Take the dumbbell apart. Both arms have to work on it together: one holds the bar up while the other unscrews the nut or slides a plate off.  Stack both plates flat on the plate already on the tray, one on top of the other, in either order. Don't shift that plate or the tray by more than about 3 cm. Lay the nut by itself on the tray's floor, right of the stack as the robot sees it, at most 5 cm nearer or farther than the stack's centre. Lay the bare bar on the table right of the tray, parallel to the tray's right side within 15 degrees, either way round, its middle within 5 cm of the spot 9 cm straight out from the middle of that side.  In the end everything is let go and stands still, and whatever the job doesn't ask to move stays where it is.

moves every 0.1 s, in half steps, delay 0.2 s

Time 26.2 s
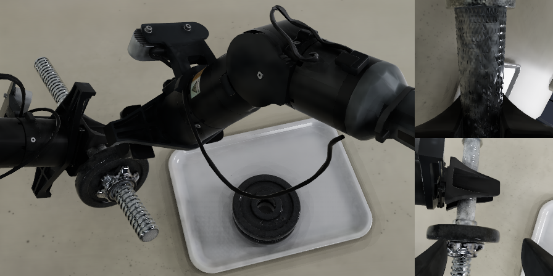C559 R483628326447584512578543545065 L470650338570563533545425548021

R492512475484496495500
R494512477484496493500
R499512482488498493500
R503514486490498495500
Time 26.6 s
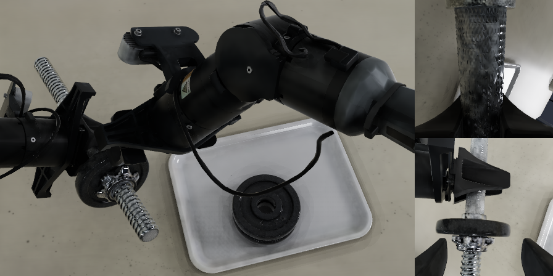C559 R481628323447585507578545544065 L470650338570563533545425548021

R505514490492500495500
R505514492492500495500
R505514490494498496500
R505514490494498496500
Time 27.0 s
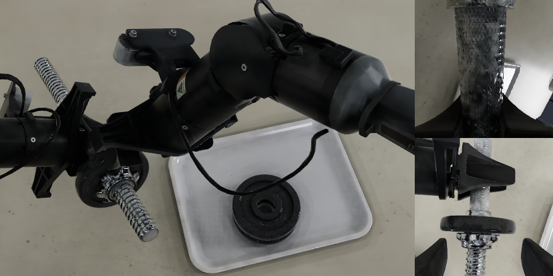C559 R480628322447585505577546544065 L470650338570563533545425548021

R503512492494498496500
R502508494
R502504498
hold
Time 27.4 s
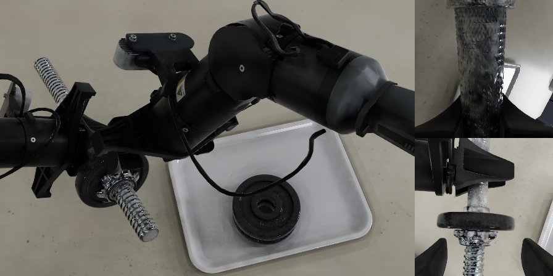C559 R481629321449586502578545543065 L470650338570563533545425548021

hold
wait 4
R489514491496502498500
R477528484492502495500
R469538480488500493495
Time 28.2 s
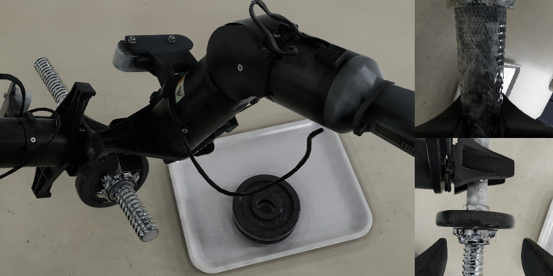C559 R481630321449586502578545543065 L470650338570563533545425548021

R468544478488500493495
R481558483492500493489
R495574488496500496492
R495584486
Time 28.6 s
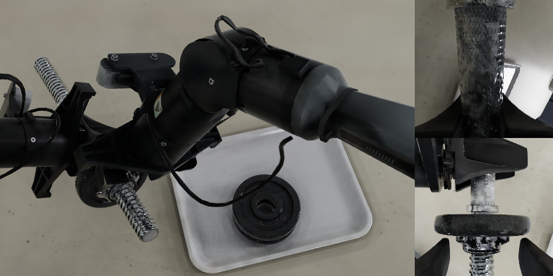C559 R476636318452588497580545540058 L470650338570563533545425548021

R489588481
R474550478
R460508477
R478442504
